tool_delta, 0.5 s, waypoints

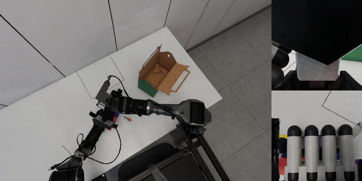R -142 800 192, -45 87 22, 45 1 89, 83. L -139 883 187, 44 20 88, 89 -1 -45, 44. Camera 1038, 0 95 31, 100 0 0

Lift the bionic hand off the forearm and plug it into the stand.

R499500497500502500444 L481503498500492499456
